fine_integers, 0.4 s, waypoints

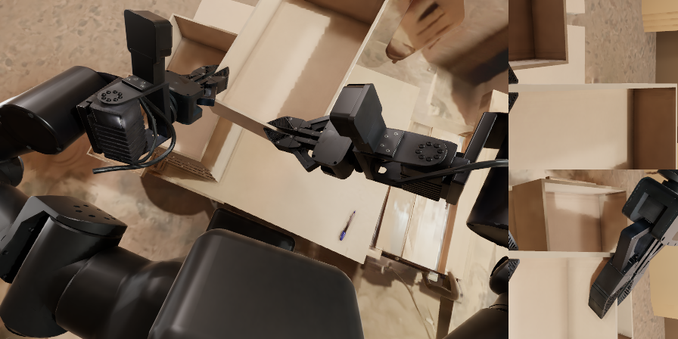R 316 57 528, 11 80 -59, 99 -10 5, 6. L 396 202 512, 81 -15 -56, -12 -99 9, 6. Camera 157 29 951, 18 7 -98, 39 -92 0
31599,5686,52771,-17459,-16176,-9417,575,39567,20163,51218,26610,-948,13926,628

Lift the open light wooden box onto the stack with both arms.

26303,18681,51977,-15706,-16587,-8533,0,31843,34616,50752,28146,1017,13780,0
